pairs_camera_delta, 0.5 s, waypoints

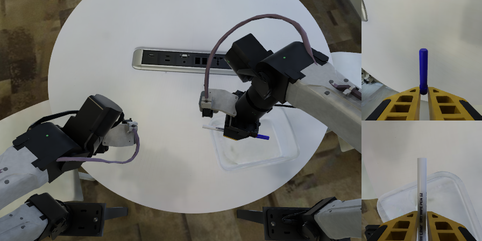R 113 21 600, -28 47 84, 21 -82 53, 8. L -206 10 644, -10 -22 97, -5 98 21, 6. Camera 710, 0 -31 -95

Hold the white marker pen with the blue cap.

R: position x=+83 y=+8 z=+2 rotation rx=+11.3 ry=+1.5 rz=-1.5 grip=-8 | L: position x=-19 y=+6 z=+16 rotation rx=-16.1 ry=+3.6 rz=+3.0 grip=-6
